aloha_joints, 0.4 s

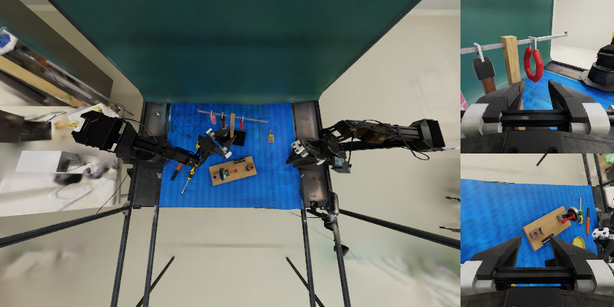R joints -2 -51 47 35 61 -97, -91 -251 270, -47 55 -69, 21 83 51, 44. L joints -15 9 37 -62 -67 37, 53 1 228, 64 -77 2, -77 -64 1, 32. Camera -158 7 802, 20 0 -98, 1 -100 0
[-0.258, 0.164, 0.649, -1.083, -1.169, 0.641, 0.51, -0.032, -0.898, 0.829, 0.605, 1.072, -1.694, 0.71]

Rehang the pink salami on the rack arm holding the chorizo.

[-0.358, 0.095, 0.761, -1.342, -1.368, 0.708, 0.60, -0.008, -0.899, 0.832, 0.605, 1.068, -1.694, 0.73]
